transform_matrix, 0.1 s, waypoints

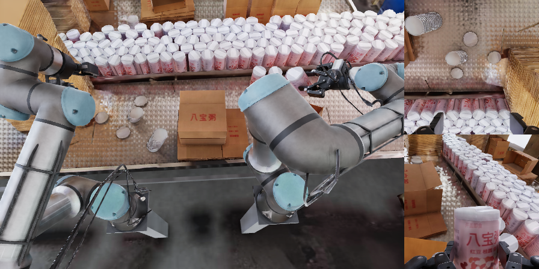R 418 -434 274, 50 61 -62, 85 -46 23, 63. L 371 373 423, 50 1 -87, 0 100 1, 88. Camera -190 -13 1020, 47 0 -88, -5 -100 -2
right matrix: 0.145 0.855 0.498 0.418 0.645 -0.464 0.607 -0.434 0.750 0.233 -0.619 0.274; gripper: 0.063
left matrix: -0.869 -0.002 0.495 0.371 0.004 1.000 0.012 0.373 -0.495 0.012 -0.869 0.423; gripper: 0.088

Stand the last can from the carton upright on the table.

right matrix: 0.034 0.799 0.601 0.472 0.311 -0.580 0.753 -0.461 0.950 0.161 -0.268 0.214; gripper: 0.023
